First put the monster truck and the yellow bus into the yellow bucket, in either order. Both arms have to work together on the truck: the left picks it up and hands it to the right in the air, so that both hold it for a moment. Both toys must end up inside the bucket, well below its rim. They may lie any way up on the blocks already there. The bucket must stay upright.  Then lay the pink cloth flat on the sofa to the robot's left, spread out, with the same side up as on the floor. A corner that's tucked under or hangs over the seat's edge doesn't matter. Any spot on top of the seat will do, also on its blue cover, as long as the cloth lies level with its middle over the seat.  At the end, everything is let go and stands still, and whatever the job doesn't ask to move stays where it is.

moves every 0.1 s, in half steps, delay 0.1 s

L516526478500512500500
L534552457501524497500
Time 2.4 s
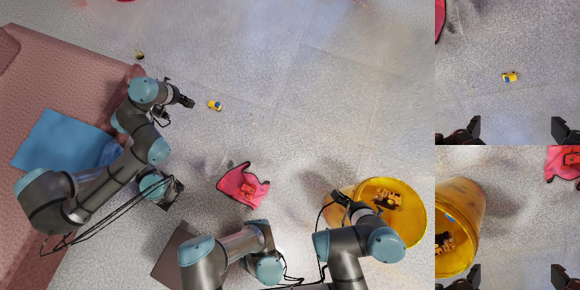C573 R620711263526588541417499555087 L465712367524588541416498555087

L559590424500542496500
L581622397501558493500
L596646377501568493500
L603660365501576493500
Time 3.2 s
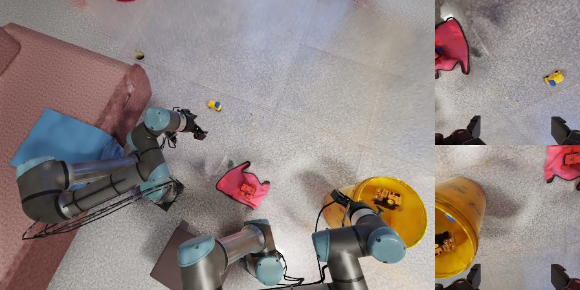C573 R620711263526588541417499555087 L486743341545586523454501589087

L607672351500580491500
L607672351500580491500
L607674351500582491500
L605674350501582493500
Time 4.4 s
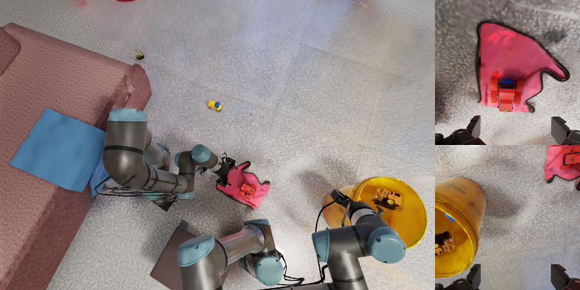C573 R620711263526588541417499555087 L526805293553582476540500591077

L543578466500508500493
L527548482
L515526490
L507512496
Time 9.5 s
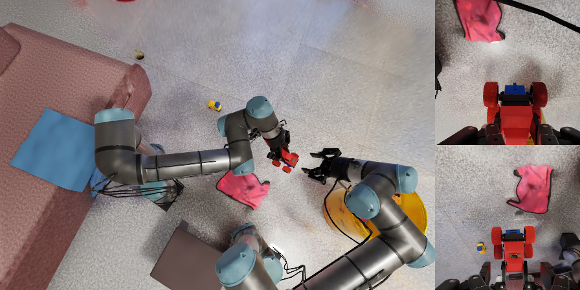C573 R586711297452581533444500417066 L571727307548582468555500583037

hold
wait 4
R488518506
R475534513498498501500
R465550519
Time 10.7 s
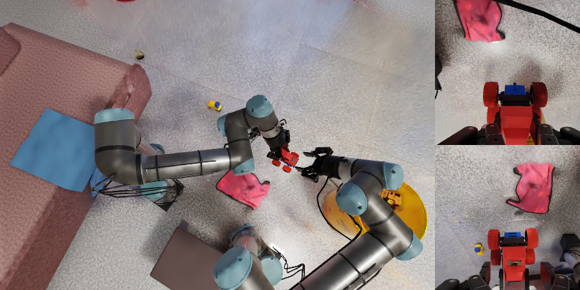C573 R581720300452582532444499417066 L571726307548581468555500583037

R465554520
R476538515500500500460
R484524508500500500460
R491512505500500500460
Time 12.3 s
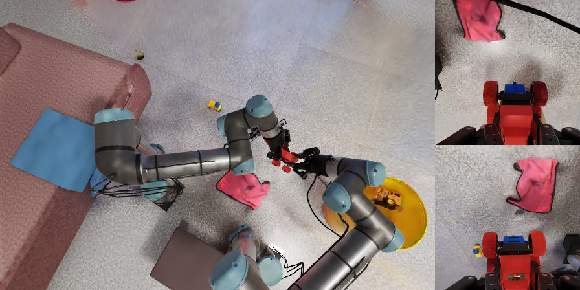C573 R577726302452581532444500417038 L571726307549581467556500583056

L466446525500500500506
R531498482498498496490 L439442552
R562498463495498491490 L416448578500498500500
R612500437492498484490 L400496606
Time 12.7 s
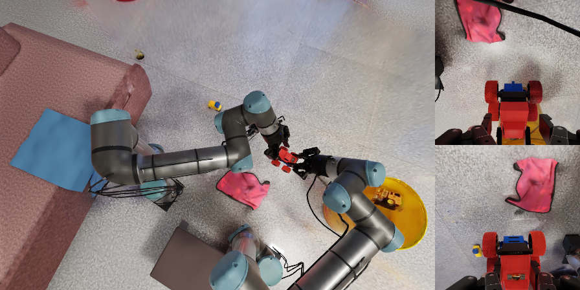C573 R578726301452582531445500417038 L566721311548581468556500583062

R651500414487496480490 L389542628500494500500
R681500397484496474490 L381582644500494500500
R697500385483496473490 L378606652500492500500
R705500379482496471490 L376618655500492500500
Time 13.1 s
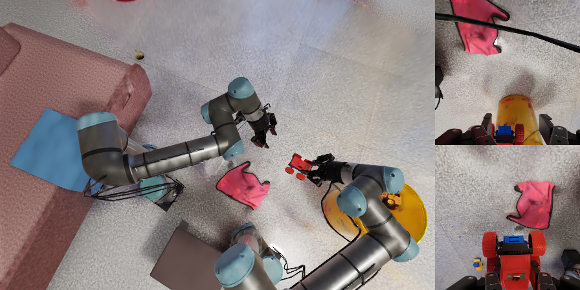C573 R596726291459587527446500416038 L553726327549581469554500584062

R709500377482496471490 L377622657500492500500
R711500376481496472490 L375626658500492500500
R712500375481496472490 L375628658500492500500
R712500375481496472490 L375630658500492500500
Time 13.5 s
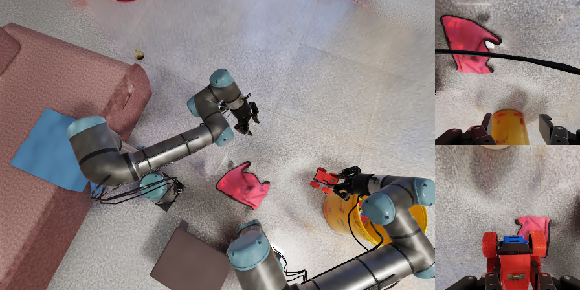C573 R621726277470593519447500415038 L538740346550581471551499586062

R712500375482496471490 L375630658498492501500
R712500374482496471490 L375630658498492501500
R713500373482496471490 L375630658498492501500
R713500373482496471490 L375630658500492500500
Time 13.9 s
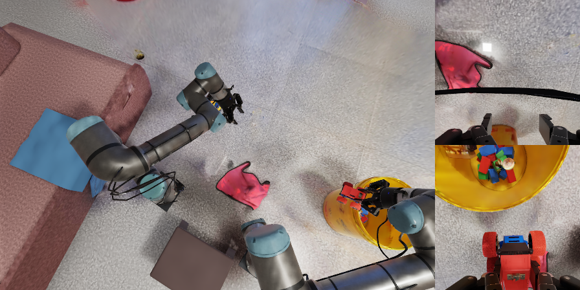C573 R646726262481597512449500414038 L524756365551581472548500588062

R714500374482496471490 L375630658500492500500
R700500382483496473490 L375630658499492498500
R688500388484496474490 L376630660499492498500
R651500410487496480490 L376628660499494498500
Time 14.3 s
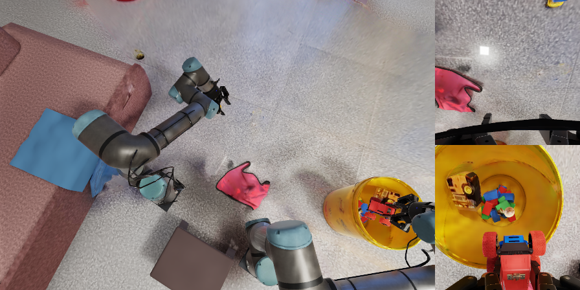C573 R671726248492600505450500413038 L509771384552581474545500589062

R622500427489498483490 L376630660500494500500
R581500451492498489490 L376630660500494500500
R551500469495500494490 L375630658500492500500
R529500482 L375630658500492500500
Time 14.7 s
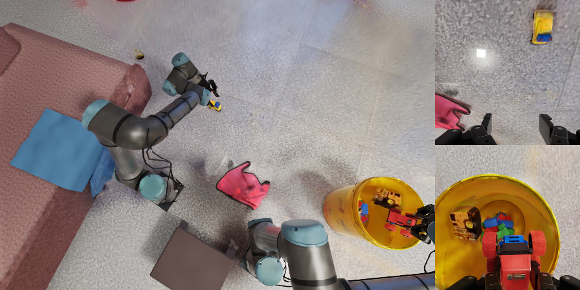C573 R684726240499600501451500413038 L494786403553581475543500590062

R516500492 L373630659500492500500
R509500495 L391636645498492501500
R507500496 L406640631498494501500
R505500497 L453642588498494501506
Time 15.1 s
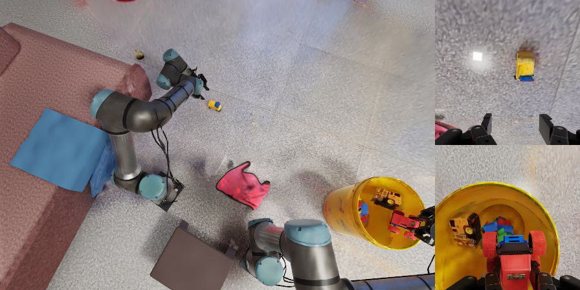C573 R685726239499600500451500413038 L481802422553581477540500592062

L495644547500496500506
L521624518500498500507
L534602500500498500507
L529570491
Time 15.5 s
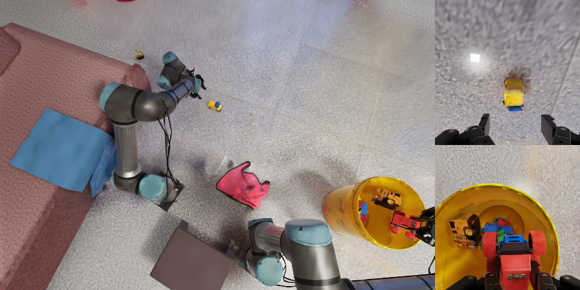C573 R686726239499600500451499413038 L479817428554581478539500592069

L520546492
L512526494
L507514496
L503508496
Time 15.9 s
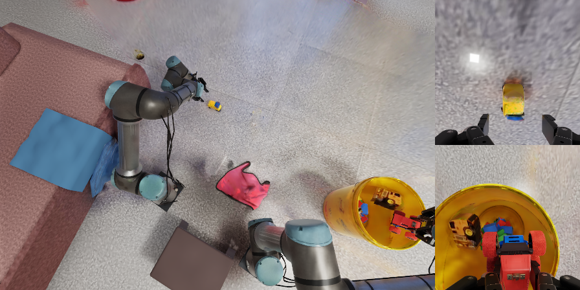C573 R686726239499600500451499413038 L482822427554581478538500592069

L503506496
L501504497
hold
hold
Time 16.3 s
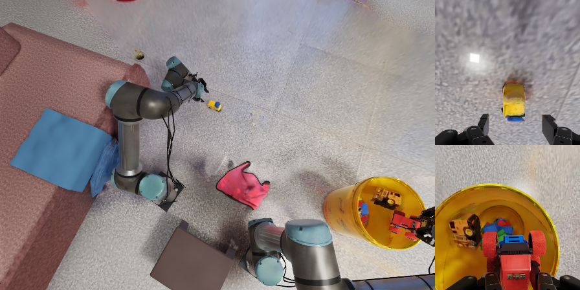C573 R686726239499600500451499413038 L482823427554581478538500592069

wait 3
R498532501 L504510500
R498566501 L509522500
R500612500 L514534497500502500500
R499646498 L521542496
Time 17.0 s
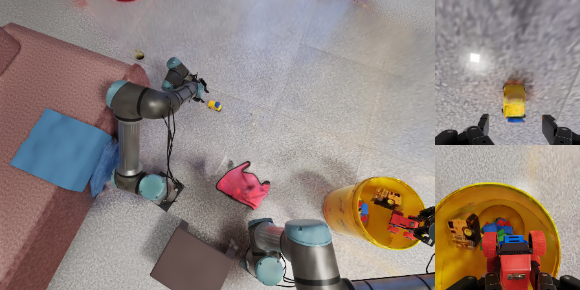C573 R686731239499600500451499413038 L483825426554581478538500592069

R499670498 L522544495
R499684498 L524546494
R499692498 L523544492
R499698498 L525542491
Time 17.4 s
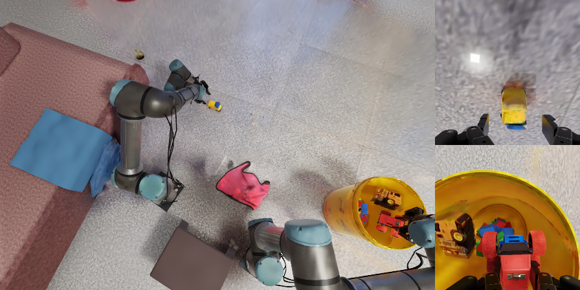C573 R686751239500600500451500413038 L485830426554581477539500592069

R498696496 L524540490
R498696496 L526540489
R498674496 L526538489
R498652496 L524538490
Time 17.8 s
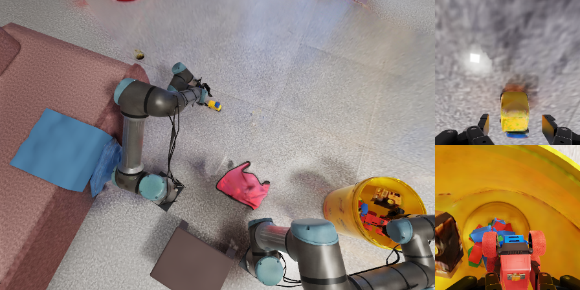C573 R686774239500600500451500413038 L488835425554581477539500592069

R499622498 L522532491
R499600498 L519528493
R499580498 L513518495500500500460
R499570498 L508512498500500500460
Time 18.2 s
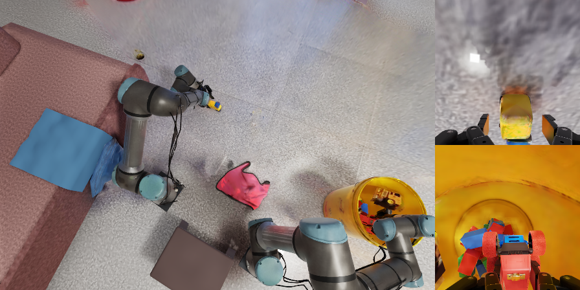C573 R686788239500600500451500413038 L491839423554581477539500592069

R499550498500498500520 L504504498500500500460
R499534498500498500520 L500500500
R500520500500500500520 L500498500500500500460
R502512499500500500520 L498498501500500500460
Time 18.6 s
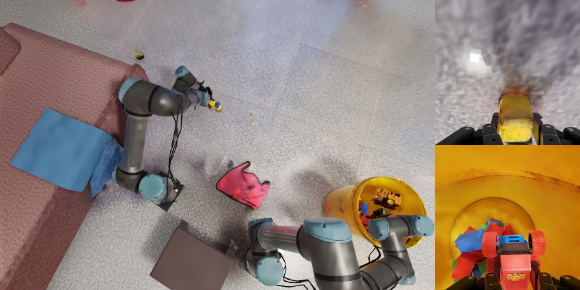C573 R685794239500600500452500412038 L491839423554581477539500592043

R502506499500500500520 L498498501500500500460
R502504499500500500506 L498498501500500500460
hold
hold
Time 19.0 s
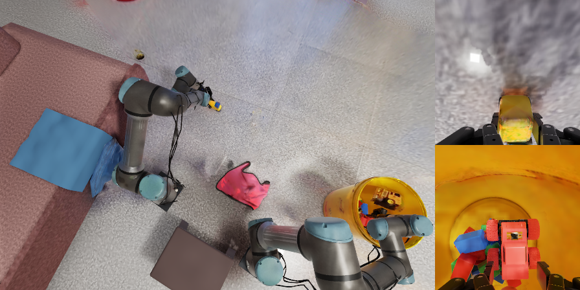C573 R686795239500600500452500412058 L491839423554581477539500592043

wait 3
R498462501 L499464503
R498424501 L499430503
R500364500 L505378497
R500316500 L509338491
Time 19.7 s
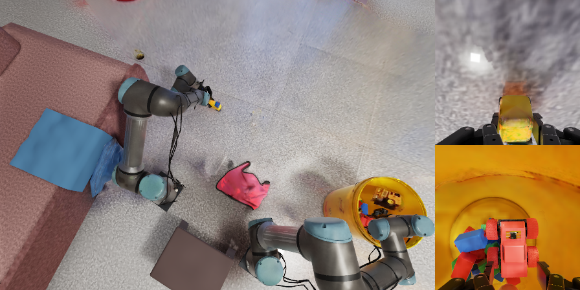C573 R685790239499600500452499412058 L491834423554581477539501592043

R500282500 L534324466502502499490
R500262500 L558322443502504499490
R495256503 L587336412502506499490
R490256507 L611350388500508500490
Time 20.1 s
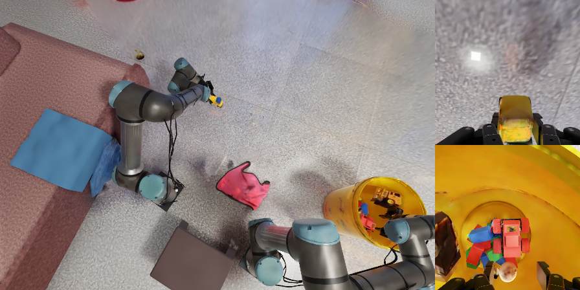C573 R686764239499600500452499412058 L496814419553581477540500592043

R463286533505502504500 L627362372500508500490
R438314557507502510500 L636368363500508500490
R398360594511504517500 L641372359500508500490
R366398624514504522500 L641374356500508500490
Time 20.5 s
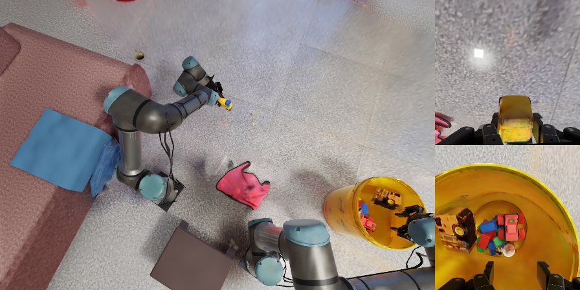C573 R681740243497600502451500413058 L511797404553581474543500590043

R342426646517504527500 L643374355502508499490
R328442660518504529500 L643374355502508499490
R321450666518504531500 L643374355502508499490
R318454670518506531500 L643374355502508499490
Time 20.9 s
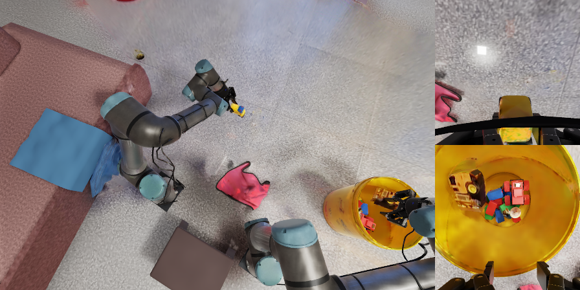C573 R663732261485599509450500414058 L528783386552581473546500589043

R316456671519506533505 L643374355500508500490
R316458671519506533505 L642374353500508500490
R316458671519506533506 L645372354500508500490
R316458671521506532506 L645372354500508500490
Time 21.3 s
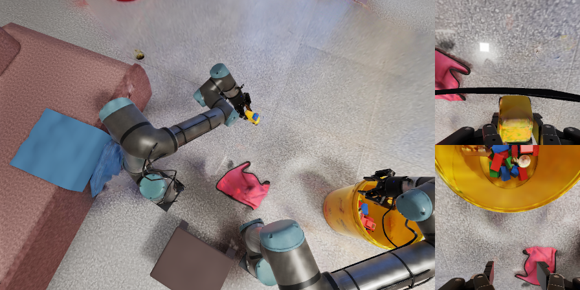C573 R641727281472595517448500415059 L546768369551581471549500587043

R314458672521506532505 L645372354502508499490
R314458672521506532500 L645372354502508499490
R325460662518504531500 L645372354502508499490
R335462650517504527500 L643370355502508499490
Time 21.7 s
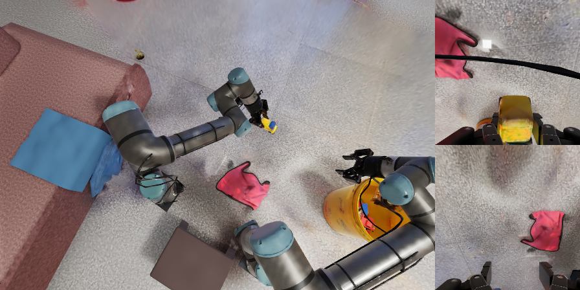C573 R619722302461588526445501416064 L563753352549581470552500585043

R365468622514504522500 L633378362500508500490
R394476599510502519500 L625386372500508500490
R429484567506502512500 L601408395
R456490541504500507500 L581430417
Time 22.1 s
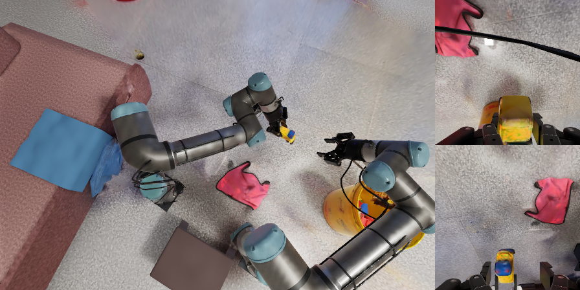C573 R604719316453583531444500417064 L579739336548581468555500583043

R475494522 L554454444
R488496511 L533472467
R494498505 L518484484
R497498504 L510492493
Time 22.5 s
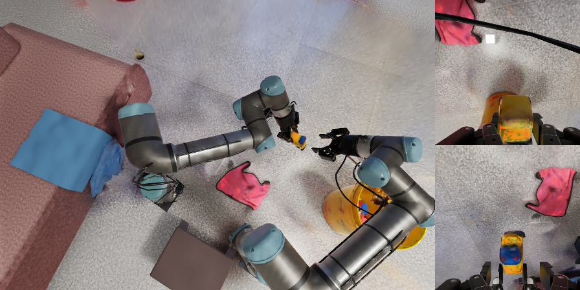C573 R601718319452582532444500417064 L585734329548582467556500583043

L505496497
L504498498
hold
hold
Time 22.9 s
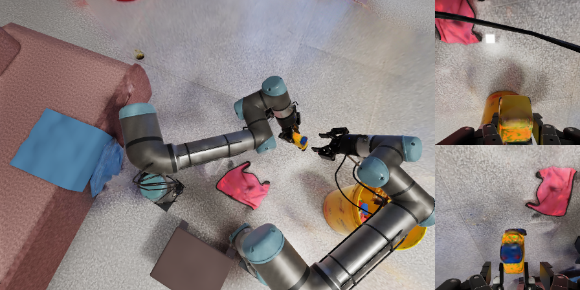C573 R601718319452582532444500417064 L586733329548582467556500583043

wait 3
R488520504
R478538509
R467556515
R457566518501502502500
R455568521
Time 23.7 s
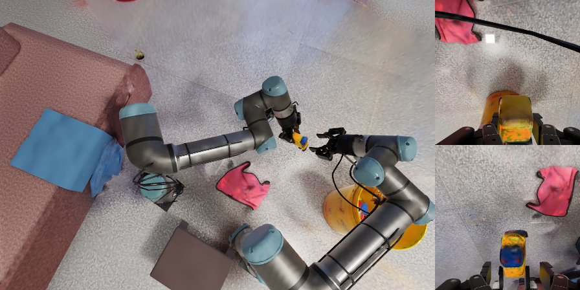C573 R598723320452582532444500417064 L586733329548581468556500583043

R454570524
R457562522
R461556520
R473540514500500500460
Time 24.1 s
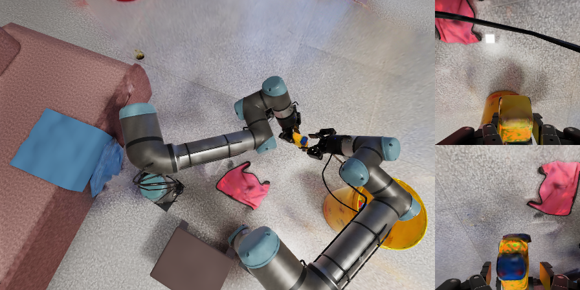C573 R593731323452581532444500417064 L586733329548582468556500583043

R482524509500500500460
R490512503500500500460
R494504501
R497502499500500500460
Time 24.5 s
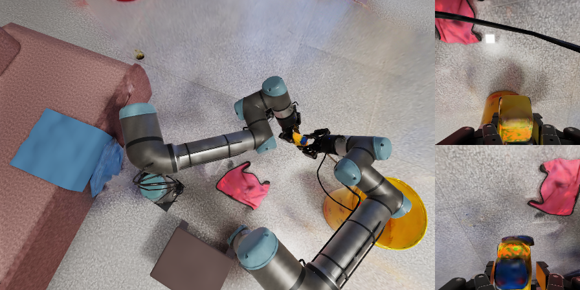C573 R592734325452581533444500417043 L586733329548582467556500583043

R495500498500500500460
R496500497500500500460
R496500497500500500460
R496500497
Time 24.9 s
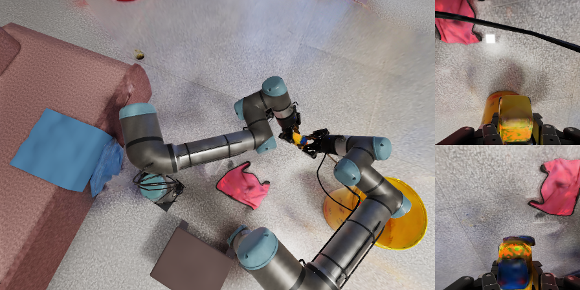C573 R592734325452581533444500417043 L586733329548582467556500583043

R496500497
R496500497
R496500497
R496500497 L501498502500500500520
R496500497 L501498502500500500520
R496500497 L501498502500500500520
R496500497 L499498503500500500520
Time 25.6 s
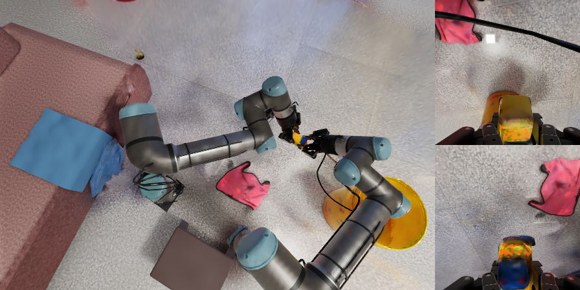C573 R592734324452581533444500417043 L586733329548582467556500583045

L482468514502500499517
L463438524
R525498478497494495490 L430450516507514501500
R551498460496488488490 L402468506512526501500
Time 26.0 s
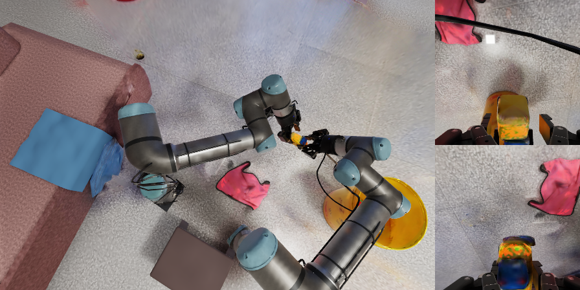C573 R591734324452581532444500417043 L583730331548582468556500583063

R597496427494480480490 L379532480520546503500
R633494401492474472490 L361588455528560506500
R662494382490468469490 L352632437533572507500
R676494370489466465490 L347660427536578508500
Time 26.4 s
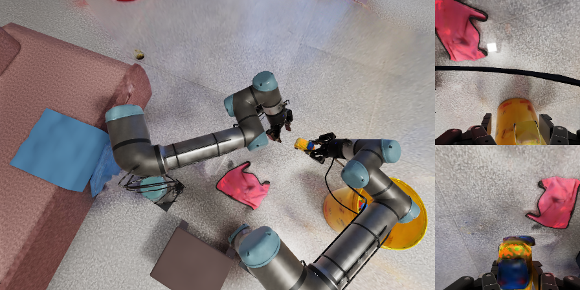C573 R603733315457586526451502413043 L569734328540585467571494570063

R684492363489464465490 L345674419537582510500
R688492359488464464490 L342680418539584509500
R690492358488464464490 L344682417539586509500
R691492355488464464490 L342682418539586509500
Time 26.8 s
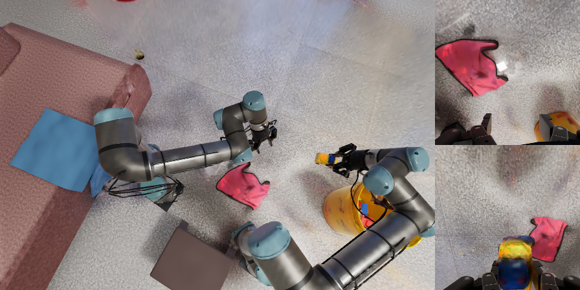C573 R625733299467593517465505406043 L550755319525592470591488541063

R691492355488462464490 L343682420539586509500
R691492355489462463490 L343682420539586509500
R692492357489462463490 L344682421539586509500
R692492357489462463490 L344682421539584509500
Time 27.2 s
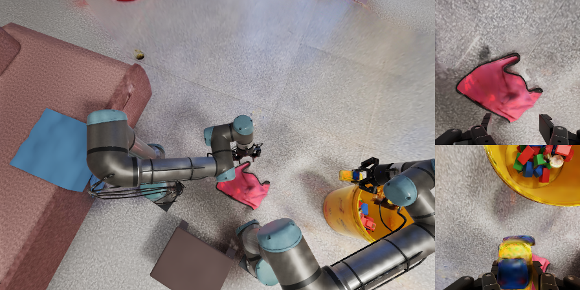C573 R647732281480598508481504402043 L531777309512597478599489504063

R678494366489466465490 L345682423539584509500
R667494374490468467490 L347684422539584509500
R635494400491474473490 L364692434533574507494
R607496419493480479490 L383698444530564505494
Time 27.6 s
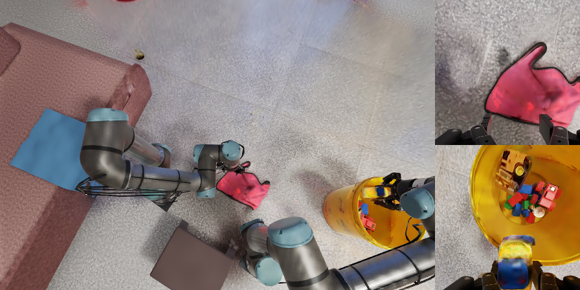C573 R668731266494600502496502400043 L513800299503600491595495469063

R571498447495488487490 L417698462520546503484
R546498467498492492490 L445698477513530502484
R527500482 L467666488507516501486
R516500492 L479636495504508500487
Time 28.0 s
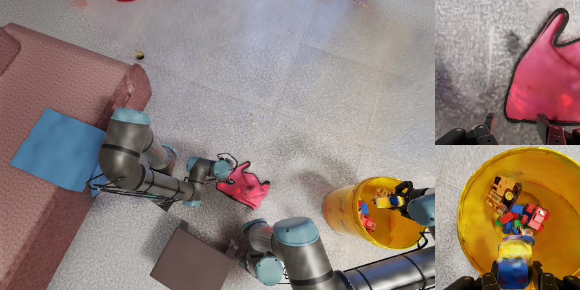C573 R676730260499600500501500400043 L504824294500600499588499452049

R510500497 L487590498503504501494
R508500498 L493554499
R506502499 L496530500
R504502500 L497514499
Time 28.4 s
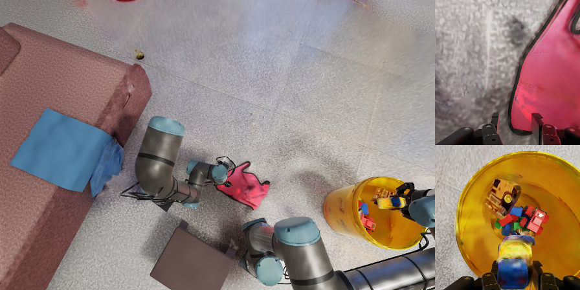C573 R677730259500600500502500400043 L503834294500600500587500450043

L497506499
hold
hold
hold
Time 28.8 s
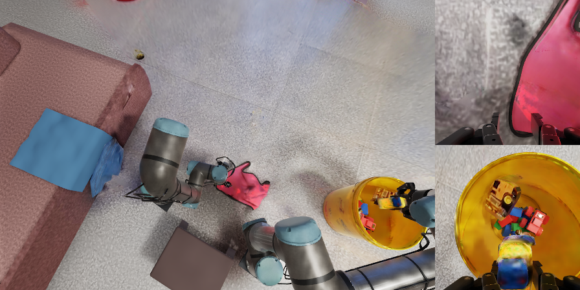C573 R677731259500600500502500400043 L503835294500600500587500450043

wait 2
R498532501
R498566501
R497612499
R497646499
R497670499
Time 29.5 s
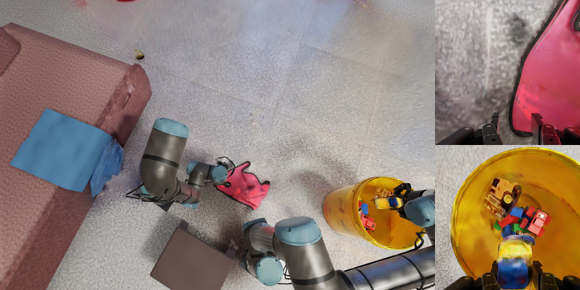C573 R677739259500600500502500400043 L503835294500600500587500450043

R497684499
R497692499
R497696499
R497696499
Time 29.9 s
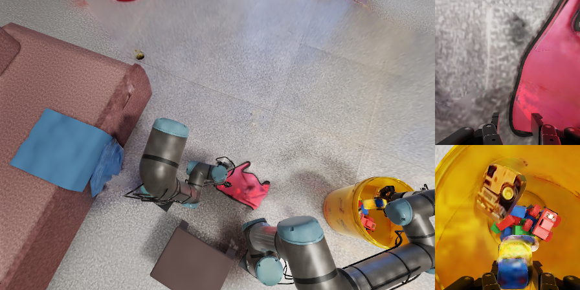C573 R678761259500600500502500400043 L503835294500600500587500450043

R497694499
R497670499
R497648499
R497618499
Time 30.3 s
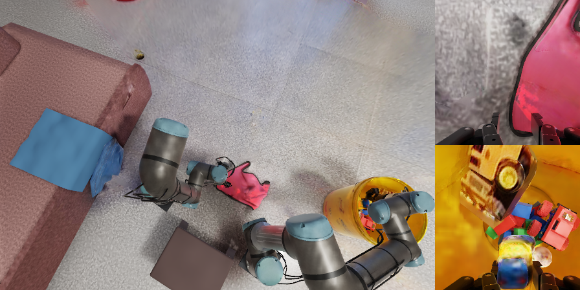C573 R678783259500600500502500400043 L503835294500600500587500450043

R497596499
R497578499
R497568499
R497548499498502501516
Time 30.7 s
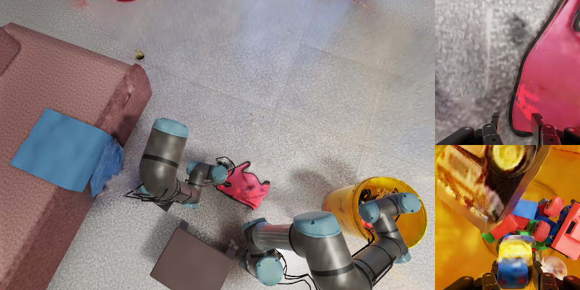C573 R678794259500600500502500400043 L503835294500600500587500450043

R497532499498502501516
R497518499498502501516
R497510499500500500516
R498506501500500500516
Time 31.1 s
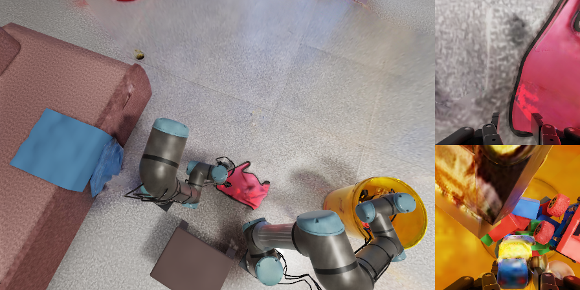C573 R677798259500600500501500400055 L503835294500600500587500450043

hold
hold
hold
hold
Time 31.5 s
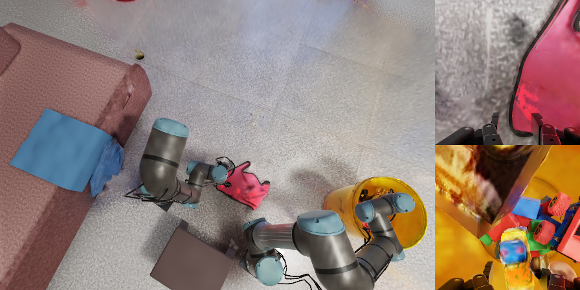C573 R677799259500600500501500400059 L503835294500600500587500450043

R500466500
R500434500
R500378500
R503332501
R502300499
R500282500
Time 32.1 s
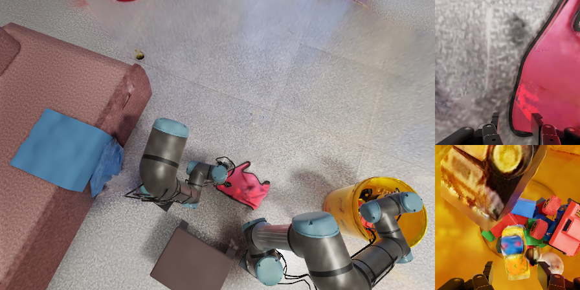C573 R677784259499600500501500400059 L503835294500600500587500450043

R500272500
R500268500
R497282499
R497296499
